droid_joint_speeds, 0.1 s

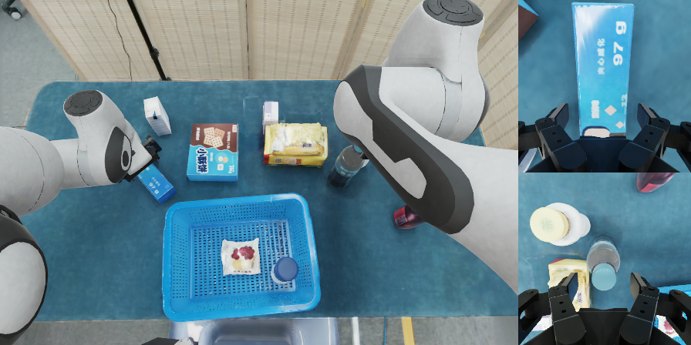R joints 6 7 -1 -116 0 122 46, 569 -201 251, -2 0 -100, -100 -7 2, 60. L joints 10 26 1 -128 -1 153 97, 536 352 34, 0 0 -100, -76 65 0, 79. Camera 239 3 854, 36 3 -93, 9 -100 1

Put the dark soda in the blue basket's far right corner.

[0.00, 0.03, 0.00, -0.05, 0.00, 0.07, 0.00, 0.29, -0.01, -0.26, 0.01, -0.02, 0.01, -0.24, -0.01, 0.07]
